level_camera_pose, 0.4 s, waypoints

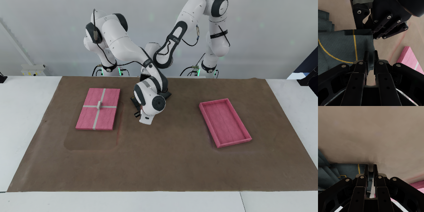R -87 876 579, -30 86 41, -80 0 -59, 12. L -84 805 626, -21 76 -62, -60 -60 -53, 11. Camera 894, 3 81 58, 100 -3 0
R478719395470586541420500441012 L479701406479576438440440447011

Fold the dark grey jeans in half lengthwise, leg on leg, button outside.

R478720395470586541420500441000 L479701406479575437440439448000
